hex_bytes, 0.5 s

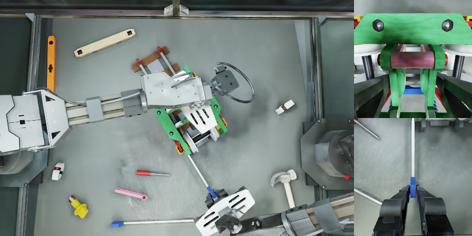R 105 793 -112, -13 97 22, 85 0 52, 9. L 34 743 115, 0 100 0, 52 0 -85, 53. Camera 845, 1 99 13, 100 -1 0

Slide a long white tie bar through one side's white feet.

8287FF7E7800800800FFF800800800800800800506
